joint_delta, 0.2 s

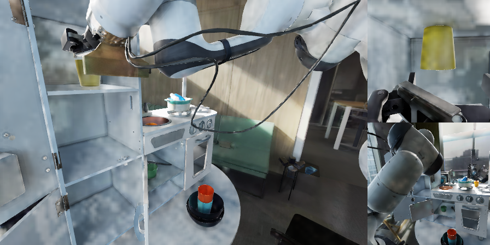R joints -54 46 104 -116 -122 116 93, 673 278 689, 95 -2 -30, 3 100 3, 88. Camera 131 413 643, 71 -65 -27, -67 -75 4

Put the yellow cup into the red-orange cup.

R510491492520502496485500
